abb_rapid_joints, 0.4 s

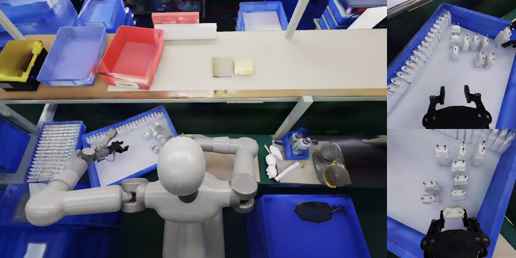R joints 62 11 -88 -98 101 41 -50, 375 163 93, 37 45 -81, 78 -63 0, 36. L joints -24 111 64 -106 -75 -3 -29, 345 416 154, 57 -41 -71, -58 -81 0, 42. Camera -155 -43 1313, 46 2 -89, 0 -100 -2
T_ROB_R: MoveAbsJ [62.4,10.9,-88.1,-97.7,101.2,41.2,-50.2], vmax, fine, tool0;
T_ROB_R: g_MoveTo 35.9;
T_ROB_L: MoveAbsJ [-24.1,111.1,64.2,-106.5,-74.8,-3.4,-29.3], vmax, fine, tool0;
T_ROB_L: g_MoveTo 41.7;

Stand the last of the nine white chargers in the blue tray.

T_ROB_R: MoveAbsJ [57.1,8.8,-91.8,-91.3,91.8,38.0,-43.6], vmax, fine, tool0;
T_ROB_R: g_MoveTo 0.5;
T_ROB_L: g_MoveTo 42.1;
